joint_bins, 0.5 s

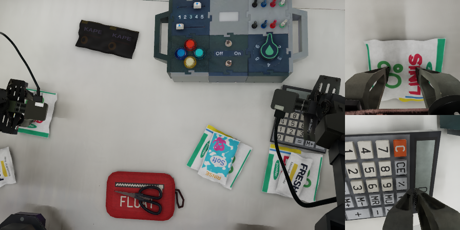R joints -21 25 22 -1 29 -98, 404 -440 64, 21 -7 -97, 95 -20 22, 0. L joints 9 29 23 -1 37 108, 379 346 24, 0 -1 -100, -99 17 0, 46. Camera 297 -187 860, 9 13 -99, 4 -99 -13

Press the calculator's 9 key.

127 144 137 127 136 127 0 128 128 128 128 128 128 175
